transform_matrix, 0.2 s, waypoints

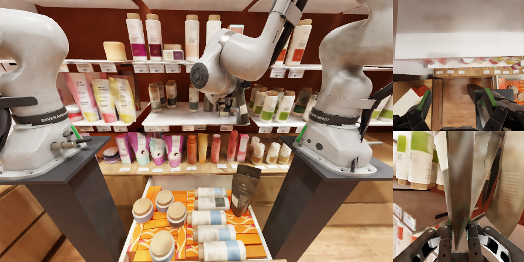R 242 -232 735, 75 -62 -21, 59 78 -19, 23. L 137 683 956, 49 -1 -87, 1 -100 2, 91. Camera -427 -3 851, 89 -3 -46, -2 -100 1
right matrix: -0.288 0.594 0.752 0.242 -0.017 0.781 -0.624 -0.232 -0.958 -0.192 -0.215 0.735; gripper: 0.023
left matrix: 0.873 0.014 0.487 0.137 0.022 -1.000 -0.011 0.683 0.487 0.020 -0.873 0.956; gripper: 0.091

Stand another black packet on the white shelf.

right matrix: -0.253 0.593 0.765 0.249 0.089 0.801 -0.592 -0.248 -0.963 -0.082 -0.255 0.735; gripper: 0.000
